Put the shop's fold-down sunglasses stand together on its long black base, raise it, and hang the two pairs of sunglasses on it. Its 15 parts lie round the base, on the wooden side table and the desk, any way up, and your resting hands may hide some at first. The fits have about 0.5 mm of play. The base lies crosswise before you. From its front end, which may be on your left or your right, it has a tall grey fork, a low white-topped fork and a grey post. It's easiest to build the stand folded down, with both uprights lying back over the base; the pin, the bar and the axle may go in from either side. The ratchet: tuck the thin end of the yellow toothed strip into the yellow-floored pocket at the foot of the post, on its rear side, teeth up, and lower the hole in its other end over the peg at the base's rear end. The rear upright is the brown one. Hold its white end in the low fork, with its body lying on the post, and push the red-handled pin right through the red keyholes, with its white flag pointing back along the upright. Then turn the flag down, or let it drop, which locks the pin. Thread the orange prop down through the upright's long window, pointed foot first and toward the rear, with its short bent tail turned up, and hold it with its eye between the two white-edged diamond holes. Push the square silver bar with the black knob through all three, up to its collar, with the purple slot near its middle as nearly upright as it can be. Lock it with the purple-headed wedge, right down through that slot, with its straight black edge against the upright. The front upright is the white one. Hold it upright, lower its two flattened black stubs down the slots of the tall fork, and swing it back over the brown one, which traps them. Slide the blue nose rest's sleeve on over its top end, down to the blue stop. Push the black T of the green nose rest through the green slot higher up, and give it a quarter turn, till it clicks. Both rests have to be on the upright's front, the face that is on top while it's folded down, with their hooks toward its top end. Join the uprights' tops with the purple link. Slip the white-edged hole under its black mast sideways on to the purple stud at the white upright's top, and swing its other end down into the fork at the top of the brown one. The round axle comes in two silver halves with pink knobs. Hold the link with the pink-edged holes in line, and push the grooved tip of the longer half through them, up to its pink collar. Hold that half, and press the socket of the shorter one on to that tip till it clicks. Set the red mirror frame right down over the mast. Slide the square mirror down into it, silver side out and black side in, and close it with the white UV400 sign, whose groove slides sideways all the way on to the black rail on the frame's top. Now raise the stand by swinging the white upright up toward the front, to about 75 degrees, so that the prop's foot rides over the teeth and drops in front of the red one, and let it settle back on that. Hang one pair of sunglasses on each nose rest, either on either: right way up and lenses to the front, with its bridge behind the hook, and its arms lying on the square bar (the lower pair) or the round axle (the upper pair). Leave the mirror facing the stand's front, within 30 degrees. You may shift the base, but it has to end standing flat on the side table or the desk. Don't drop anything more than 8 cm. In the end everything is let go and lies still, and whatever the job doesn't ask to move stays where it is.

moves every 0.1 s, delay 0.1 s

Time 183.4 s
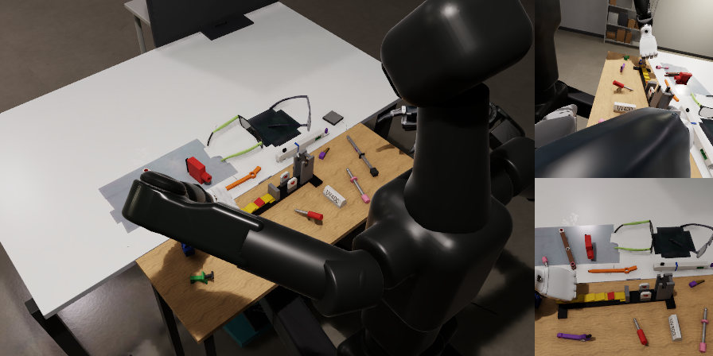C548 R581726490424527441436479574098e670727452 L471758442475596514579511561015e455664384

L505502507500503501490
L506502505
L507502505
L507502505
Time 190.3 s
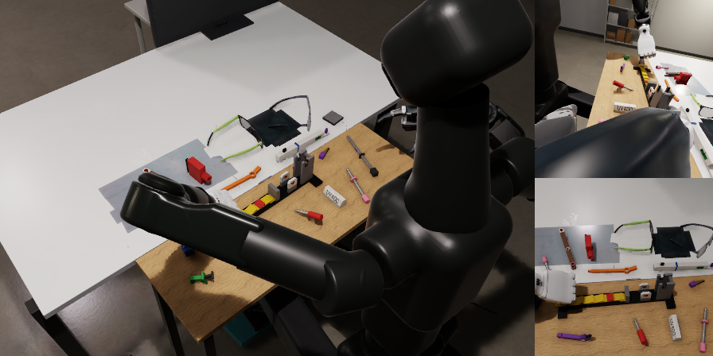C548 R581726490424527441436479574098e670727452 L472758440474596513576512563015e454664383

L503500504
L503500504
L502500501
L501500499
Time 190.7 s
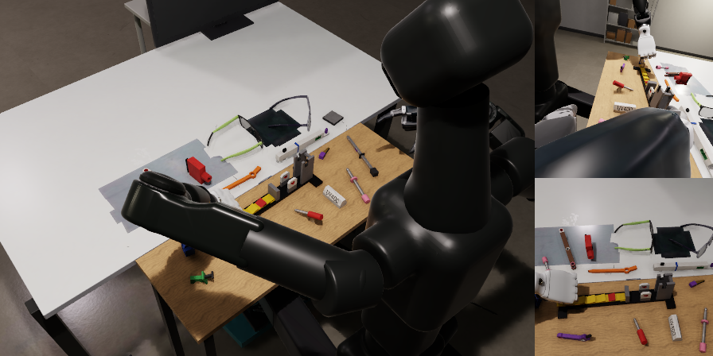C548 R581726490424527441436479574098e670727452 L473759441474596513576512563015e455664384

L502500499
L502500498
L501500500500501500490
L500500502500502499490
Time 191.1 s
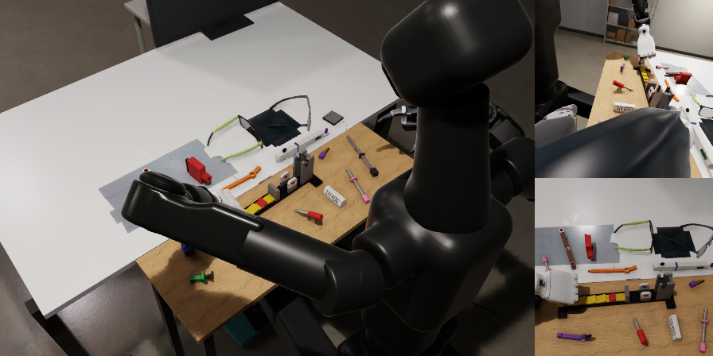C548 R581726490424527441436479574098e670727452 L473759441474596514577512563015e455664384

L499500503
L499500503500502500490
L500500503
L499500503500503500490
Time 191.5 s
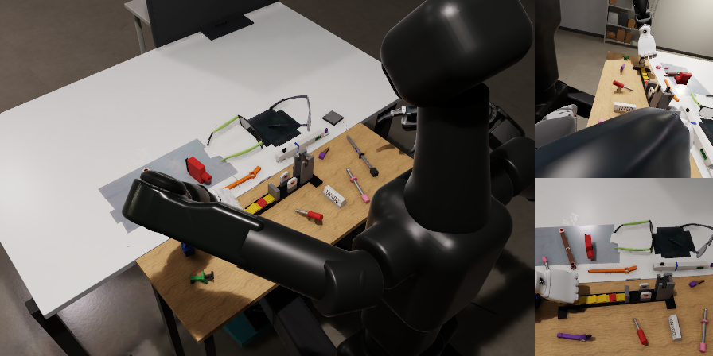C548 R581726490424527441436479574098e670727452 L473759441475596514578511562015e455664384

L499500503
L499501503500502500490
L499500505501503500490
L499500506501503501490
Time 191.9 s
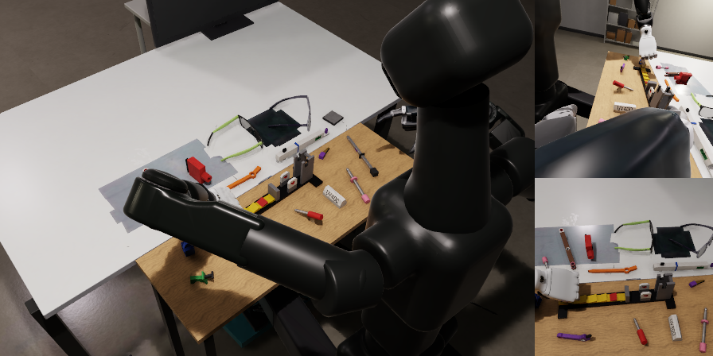C548 R581726490424527441436479574098e670727452 L472759443476596514580511559015e455664385

L500499504
L500499503
L501499503
L500499503
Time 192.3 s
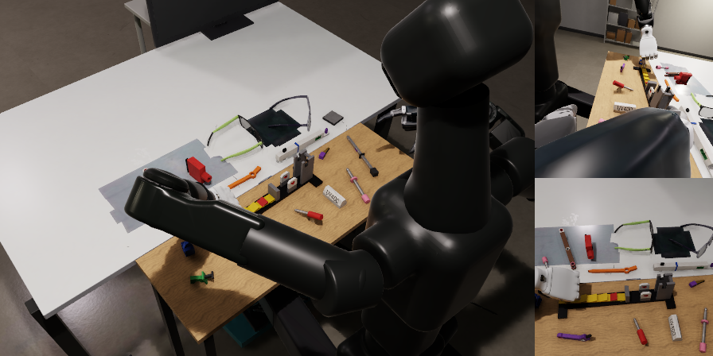C548 R581726490424527441436479574098e670727452 L472759443476596514580511559015e455665386

L500499503
L500499503
L500499502
L500499502
L500499502
L500499502
L500499502
L501499502
L501499502
L499501502500501499490
L498503501499501498490
L498504502501501498490
L498505503503500498490
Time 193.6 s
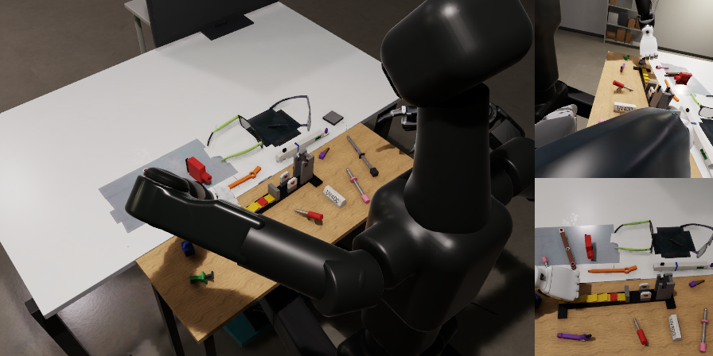C548 R581726490424527441436479574098e670727452 L472759443479597515582509557015e455666386

L498507502503499498490
L497506501503499498490
L497505501503499498490
L497506501503499498490
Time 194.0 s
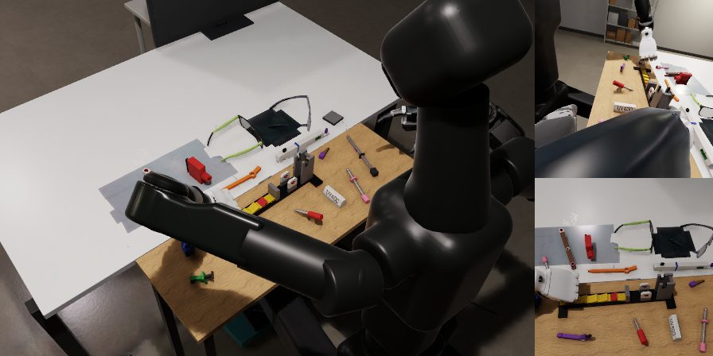C548 R581726490424527441436479574098e670727452 L472761443481597517582506557015e455667386

L497505500
L497505500
L497505500
L497504500
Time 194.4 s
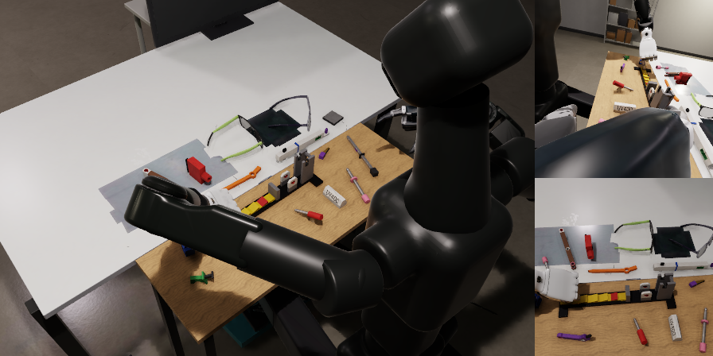C548 R581726490424527441436479574098e670727452 L472761444483597519582503557015e455668385

L498504500
L498504500
L497504500
L497504500
L498504500
L498504500
L497504500
L497504500
L498504500
L498504500500498501519
L497504500500498501519
L498504500500498500512
L498503498500499500505
L497503497
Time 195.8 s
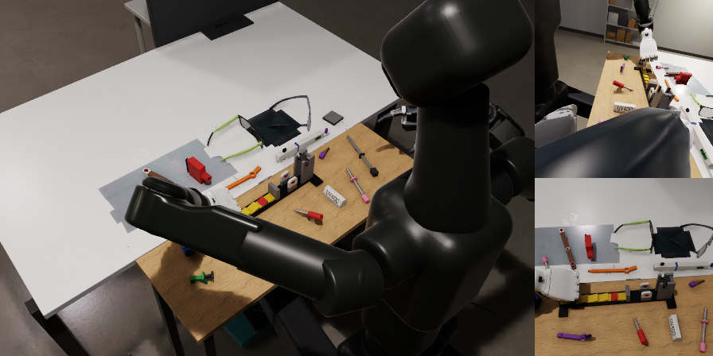C548 R581726490424527441436479574098e670727452 L472761445483596520582503557022e455669385

L497502497
L497502497
L497502497
L497502497
L497502497
L497502497
L497502497
L497502497
L497502497
L497502497
L497502497
L497502497
L497502497
L497502497
L497502497
L499496495
L500489493498499500500
L500483493
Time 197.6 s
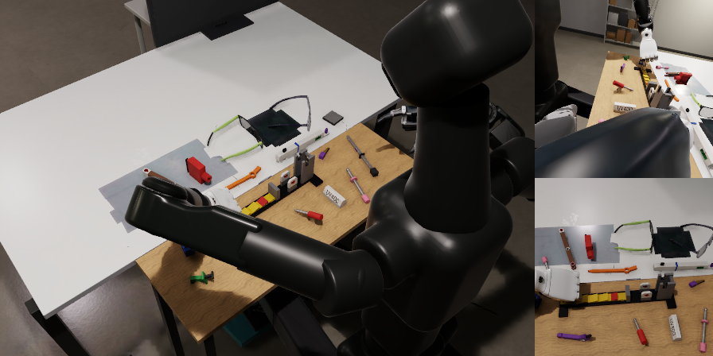C548 R581726490424527441436479574098e670727452 L473761443482597518582505557023e455667385

L499478496
L498481501
L498488502
L499493502
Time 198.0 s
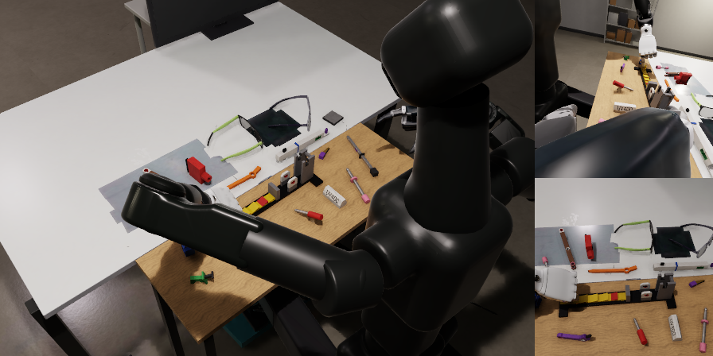C548 R581726490424527441436479574098e670727452 L473757442482597518582505557023e454665383

L499494502
L499494502
L499494502
L499495501
L500497501
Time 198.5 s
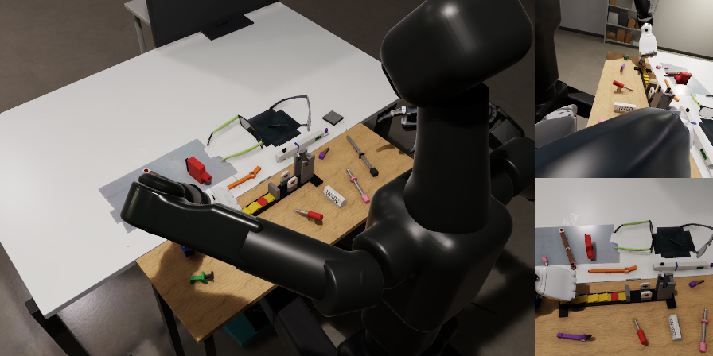C548 R581726490424527441436479574098e670727452 L472757442482597518582505558023e454664383

hold
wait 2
L496495507502497500500e499500498
L485484524507489501500e498501495
L470467543512479501500e496502490
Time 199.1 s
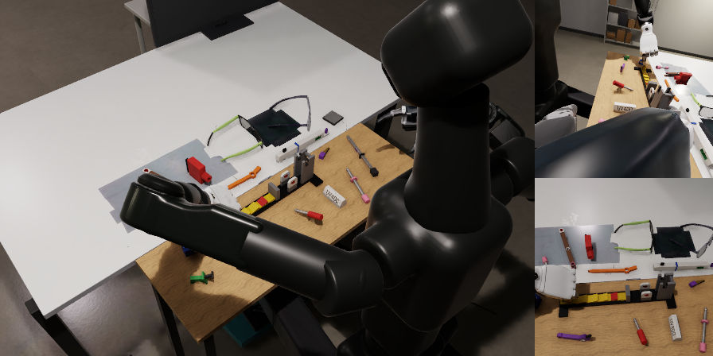C548 R581726490424527441436479574098e670727452 L469752448480596521575502566023e454664381

L455450552516471499500e495503485
L446439549518466496500e494503482
L441436537517464494500e494503481
L445440523514467491500e495503482
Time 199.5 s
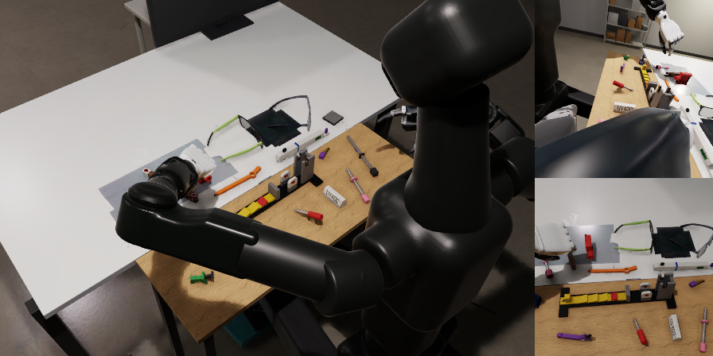C548 R581726490424527441436479574098e670727452 L452732465473592530543484589023e452665376

L455451511511474490500e496503485
L471470504507484494500e497502490
L486489500503493498500e499502495
L496499499
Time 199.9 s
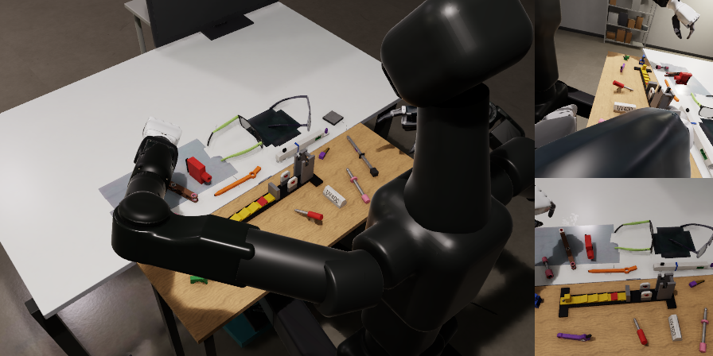C548 R581726490424527441436479574098e670727452 L440718468474591533518471594023e451665372

L499502499
hold
hold
L501502500e500502501
L508503503500500497500e500505502
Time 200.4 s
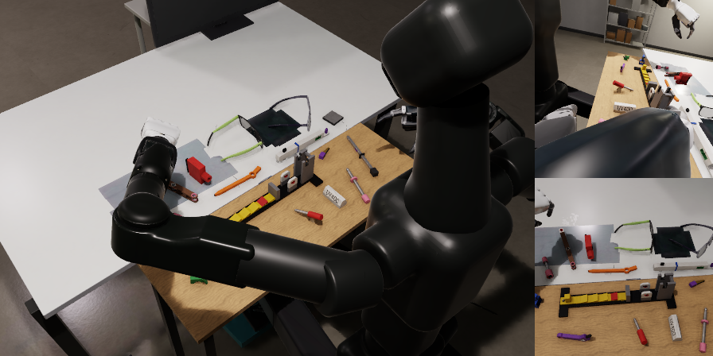C548 R581726490424527441436479574098e670727452 L440718468473591533517471594023e451666372

L518506506500502495500e500509503
L529509509501504492500e500515505
L540512511501506490500e500521507
L548514513501508488500e500526509
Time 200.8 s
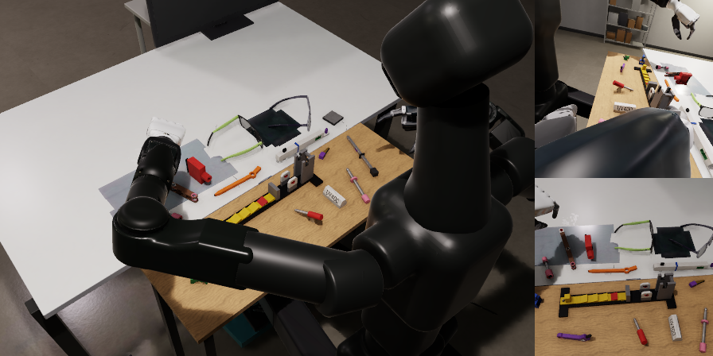C548 R581726490424527441436479574098e670727452 L449719471485592536517467593023e451672372

L553513512501508485500e501531509
L556511510502508483500e502535508
L558508508503509482500e503539506
L557505505503508482500e505542505
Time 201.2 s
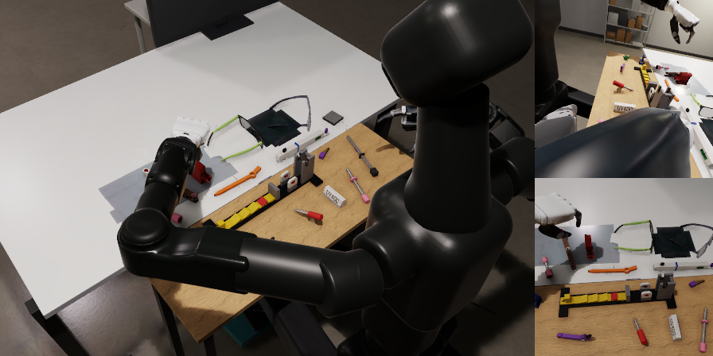C548 R581726490424527441436479574098e670727452 L469720475508591540518459589023e451684374

L555501502504508481500e507546503
L551497499505507480500e509548500
L544493495506506479500e511549497
L537490491507505479500e513549494
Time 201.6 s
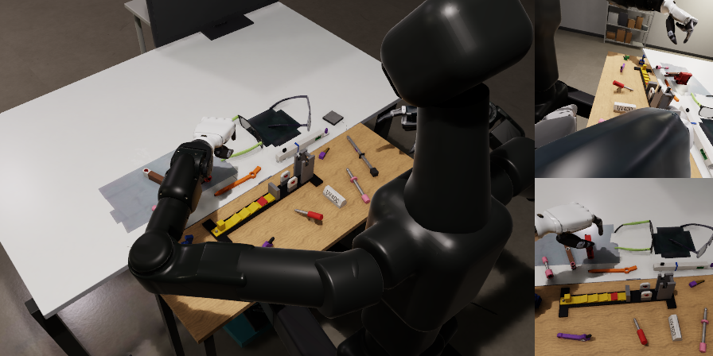C548 R581726490424527441436479574098e670727452 L484716474531584545514449585023e454698373

L528488488507503480500e515549491
L519487485507501481500e518549489
L512486482508500482500e520547487
L504488479508499483500e521545484
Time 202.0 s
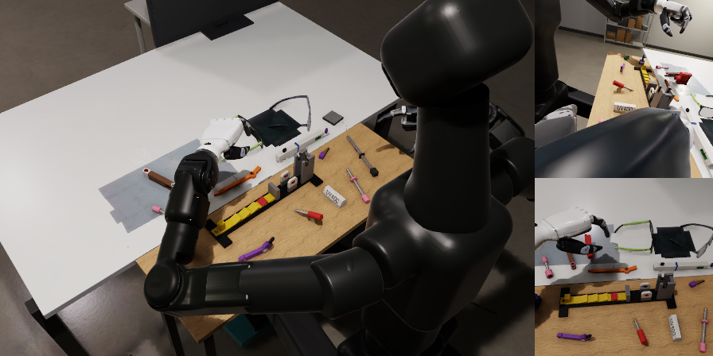C548 R581726490424527441436479574098e670727452 L491709469550569553502438579023e459714369

L498490477507497485500e523542483
L493492477507496486500e523538483
L490494476506495487500e523534483
L488498476505495489500e523530483
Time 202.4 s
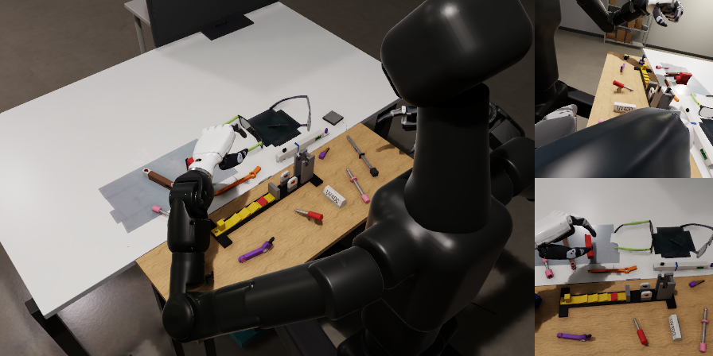C548 R581726490424527441436479574098e670727452 L488703460557554561487432572023e466728363

L488499477505495491500e521526485
L489500480504495493500e519522487
L492501483503496494500e516517489
L495501488503497495500e513513492
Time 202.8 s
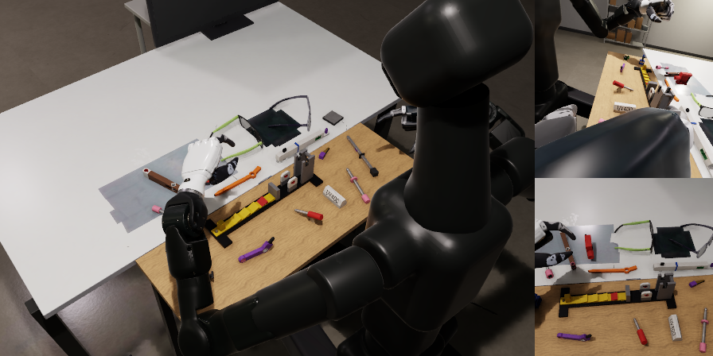C548 R581726490424527441436479574098e670727452 L482702451557545569475430566023e473736357

L497502493502498497500e509509495
L501502497e505505499
L503501499
L503500501
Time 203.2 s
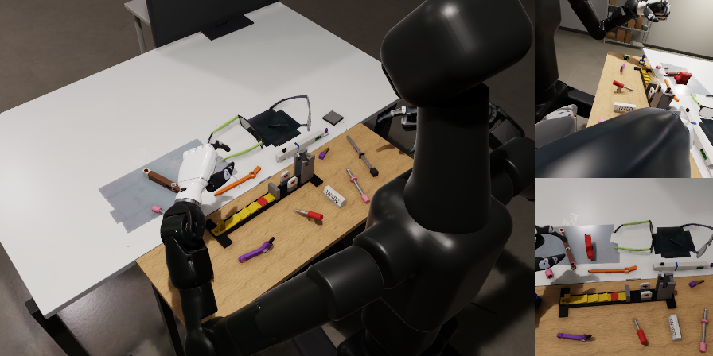C548 R581726490424527441436479574098e670727452 L481703450557543570473429566023e475738356

L503500501
L502500501
L502500501
hold
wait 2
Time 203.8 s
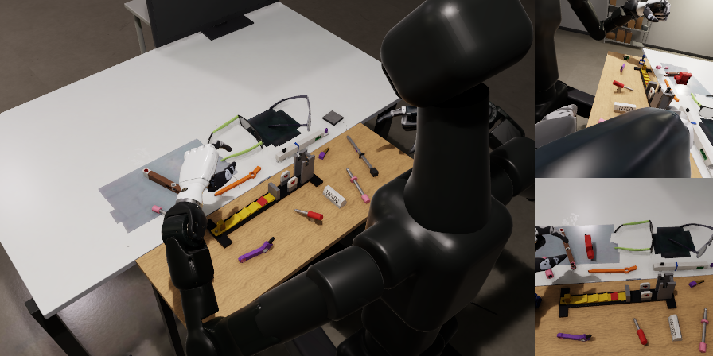C548 R581726490424527441436479574098e670727452 L482703450557543570473429565023e476738356

hold
L497502497500499499500e502502497
L490506489500495498500e509508488
L481514477501489495500e519516475
L472522464501483493500e531522461
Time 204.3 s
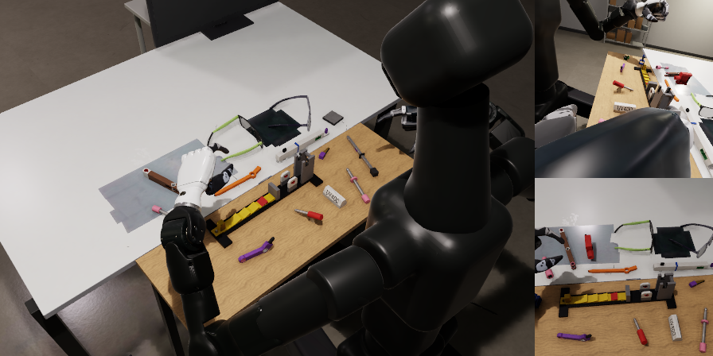C548 R581726490424527441436479574098e670727452 L479703446554540574468429562023e480741351

L464531450500477492500e541524449
L461536437499473492500e550521441
L462539425496470494500e557515436
L466538416494469496500e561508435
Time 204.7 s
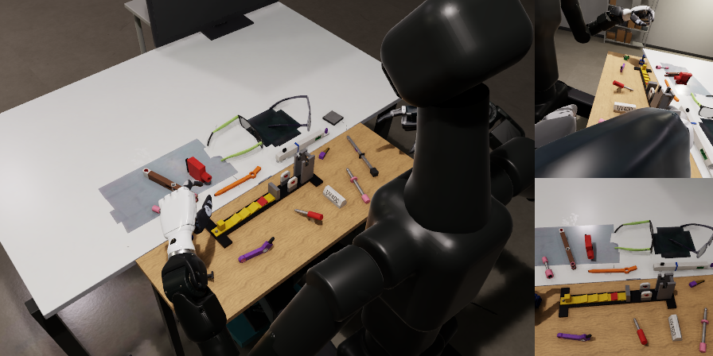C548 R581726490424527441436479574098e670727452 L464714424529535589443432546023e495747333

L472532412492470498500e561499438
L480527415491473499500e557492444
L487520424490477501500e550488453
L493514439491482502500e540487465
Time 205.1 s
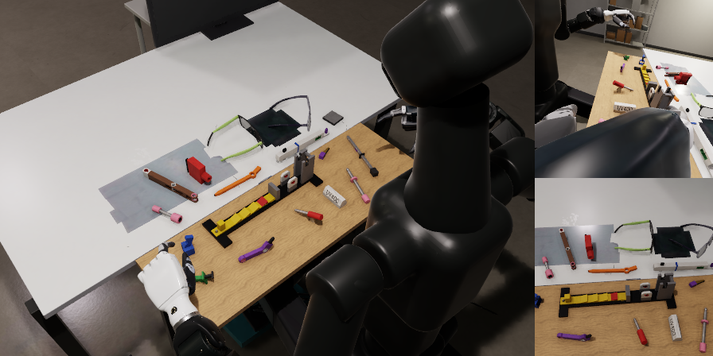C548 R581726490424527441436479574098e670727452 L454723391493545589429435527023e516747313

L497507461494489501500e526490478
L500504483497495500500e512495490
L500502495
hold
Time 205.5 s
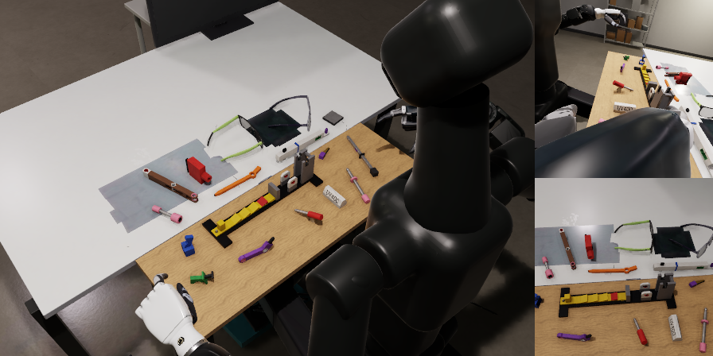C548 R581726490424527441436479574098e669728452 L454724384487548587428435525023e523745307

hold
hold
R487493496502497502489
R474486492503493503489
R467481491505491504500
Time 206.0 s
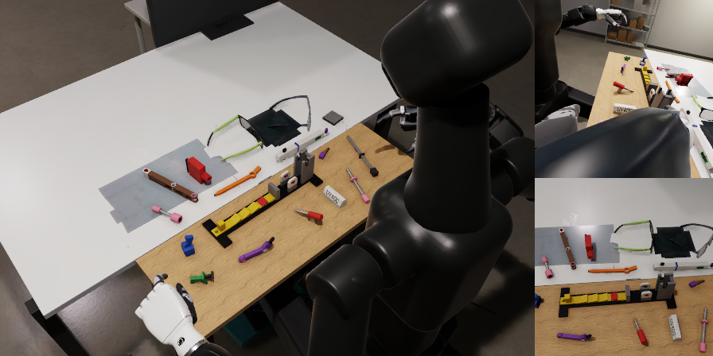C548 R575724488427526438432476569088e666728455 L454724384486548587428435525024e523745307

R465484489506491505494
R465487486506490505493e479500522
R464489483506489505500e478499522
R478492490505493503500
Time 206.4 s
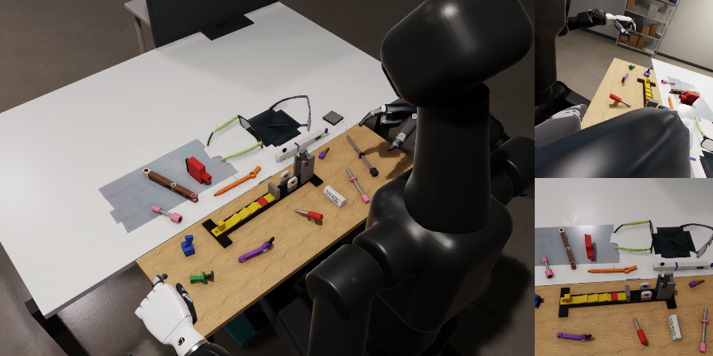C548 R564721483433527431426469560082e659729461 L454724384486548587428435524024e523745307

R478491489505493503493
R472492484506491503493
R466490479507488504500
R478491487505492503500
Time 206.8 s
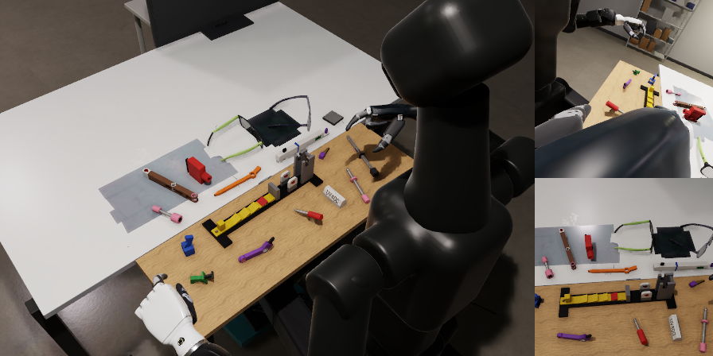C548 R554719478440530426421463549075e652730467 L454724384486548587428435524024e523745307

R479491485505492503500
R475493481507491503500
R470491475507488504500e472498516
R471490473508487504493e471497516
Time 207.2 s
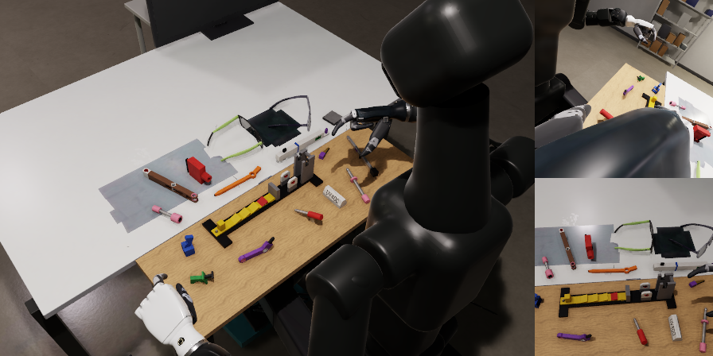C548 R545717470448534422417457537075e642731471 L454724384486548587428435524024e523745307

R472490474509488504493
R475490476508489504500
R476492472508488503500
R476492470509487503500
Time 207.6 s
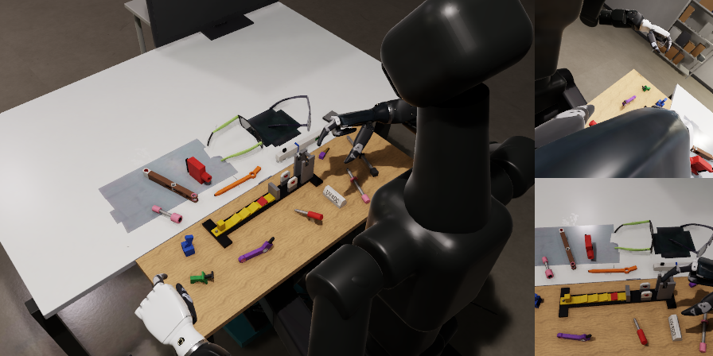C548 R536715461458541419415452520068e631730476 L454724384486548587428435524024e523745307

R480492473508488503500
R481493472508488503494
R480496469510487503494
R485496475508490503500
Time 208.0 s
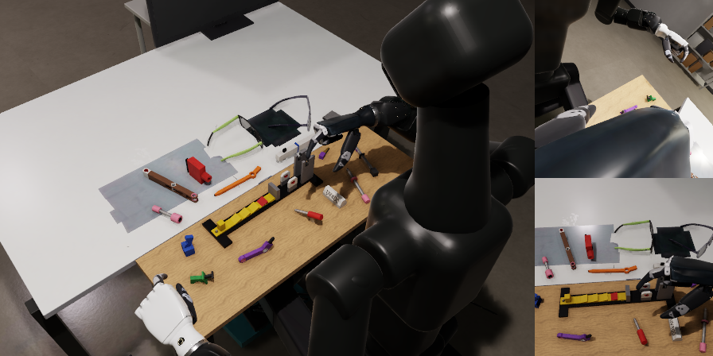C548 R529714450470549418415448500063e620729479 L454724384486548587428435524024e523745307

R486496473508489503500
R486498469511487502500
R489497475508490502500
R490497475508490503495
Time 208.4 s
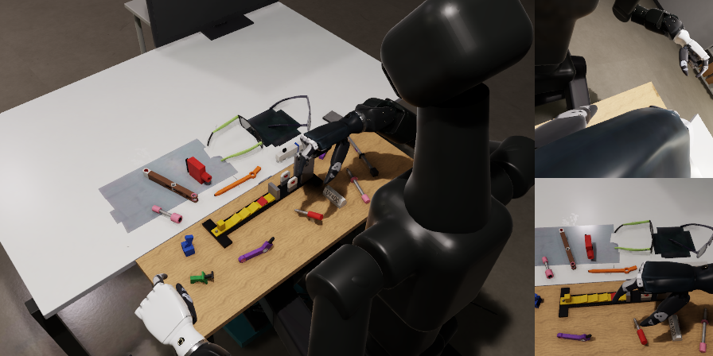C548 R524713440481559421418447480061e608727480 L454724384486548587428435524024e523745307

R489502470511487502495
R490504464513484502495
R491502465514485503500
R494505468514485502500
